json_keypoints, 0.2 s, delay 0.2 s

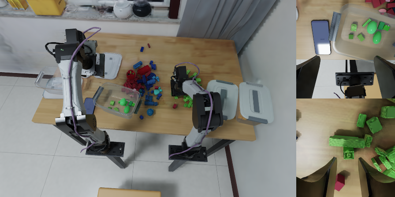R 355 -173 49, 47 5 -88, 13 -99 2, 34. L 281 270 310, 50 -2 -87, -2 -100 1, 86. Camera -197 -21 930, 50 3 -87, 6 -100 0
{"right": {"points": [298.7, -178.5, 154.7, 351.1, -146.1, 48.3, 358.1, -199.6, 49.2]}, "left": {"points": [221.3, 271.9, 413.7, 280.2, 216.7, 310.2, 281.8, 323.0, 309.0]}}

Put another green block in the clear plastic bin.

{"right": {"points": [306.2, -180.2, 130.8, 349.6, -149.6, 20.0, 357.8, -202.0, 21.4]}, "left": {"points": [221.3, 271.9, 413.7, 280.1, 216.3, 310.2, 281.7, 323.3, 308.9]}}
